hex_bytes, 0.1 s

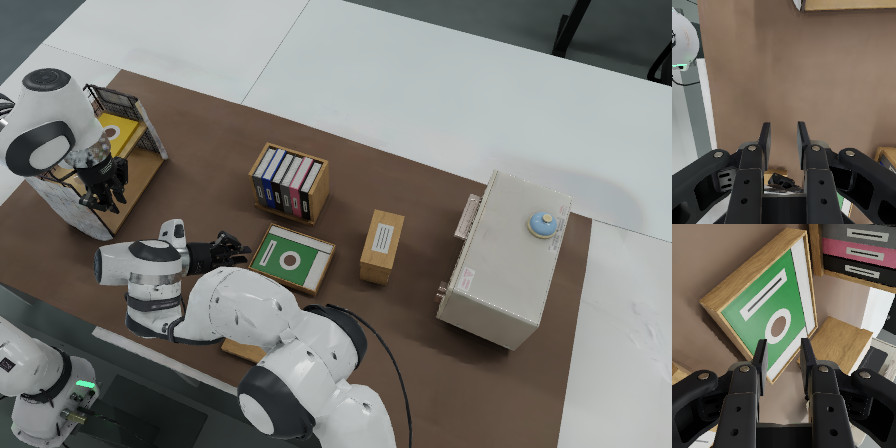R -228 1076 535, 68 63 38, 42 -76 49, 27. L -485 911 579, -3 100 -7, 34 7 94, 26. Camera 1189, 0 87 50, 100 0 0

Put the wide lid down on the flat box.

76F80A7FC84C80D7B4BB97817DB88282C7EC809C97
